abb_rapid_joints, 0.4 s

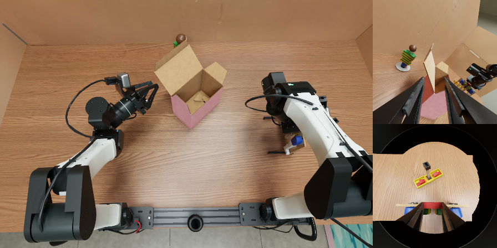R joints 3 97 71 -70 47 97, 283 -359 146, -3 -73 -68, -100 4 0, 36. L joints 2 92 35 56 47 -35, 400 133 215, 69 -72 0, -59 -56 58, 39. Camera 55 32 784, 35 -1 -94, -3 -100 0
T_ROB_R: MoveAbsJ [3.1,97.2,71.2,-70.2,46.5,97.2], vmax, fine, tool0;
T_ROB_R: g_MoveTo 35.7;
T_ROB_L: MoveAbsJ [1.8,91.8,34.6,56.1,47.3,-34.6], vmax, fine, tool0;
T_ROB_L: g_MoveTo 38.9;

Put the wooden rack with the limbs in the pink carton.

T_ROB_R: MoveAbsJ [3.4,97.0,76.1,-74.4,46.6,97.3], vmax, fine, tool0;
T_ROB_R: g_MoveTo 24.6;
T_ROB_L: g_MoveTo 39.9;
